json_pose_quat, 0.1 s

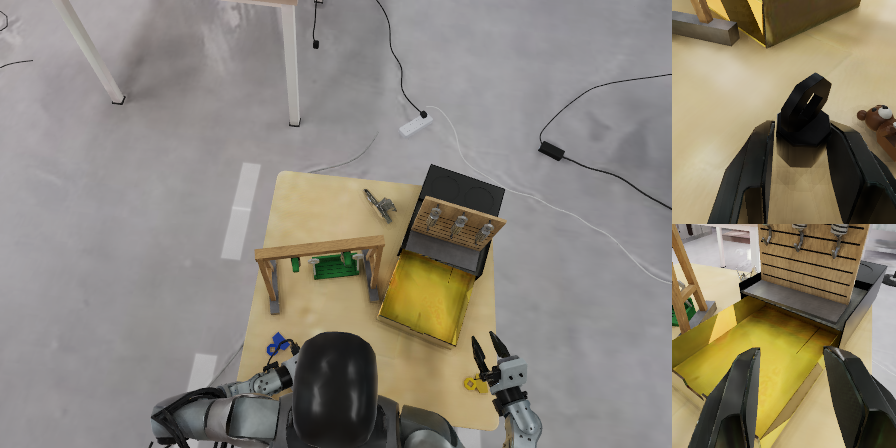R 183 -298 163, 94 30 -17, 30 -95 -1, 34. L 139 26 36, 47 -82 -33, -87 -49 -1, 28. Camera 9 22 1073, 42 1 -91, 7 -100 2
{"right": {"position": [0.183, -0.298, 0.163], "rotation": [0.100, -0.758, -0.115, -0.635], "gripper": 0.034}, "left": {"position": [0.139, 0.026, 0.036], "rotation": [0.290, 0.703, -0.412, 0.503], "gripper": 0.028}}

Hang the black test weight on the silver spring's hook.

{"right": {"rotation": [0.101, -0.758, -0.115, -0.634]}, "left": {"position": [0.141, 0.024, 0.050], "rotation": [0.292, 0.699, -0.408, 0.510], "gripper": 0.000}}
